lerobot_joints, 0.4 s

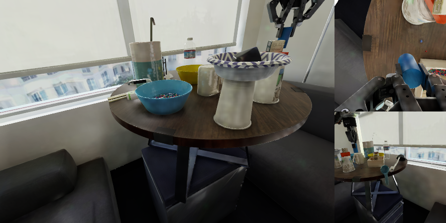R joints 7 -31 -16 -130 -10 102 45, 392 -100 189, 1 0 -100, 77 64 1, 30. Camera 193 490 196, 75 -47 -47, -56 -82 -7
{"j1.pos": 6.9, "j2.pos": -30.9, "j3.pos": -16.1, "j4.pos": -130.0, "j5.pos": -9.7, "j6.pos": 101.6, "j7.pos": 45.3, "grip.pos": 34}

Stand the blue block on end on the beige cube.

{"j1.pos": 9.0, "j2.pos": -33.1, "j3.pos": -9.1, "j4.pos": -125.2, "j5.pos": -6.7, "j6.pos": 93.2, "j7.pos": 53.8, "grip.pos": 0}
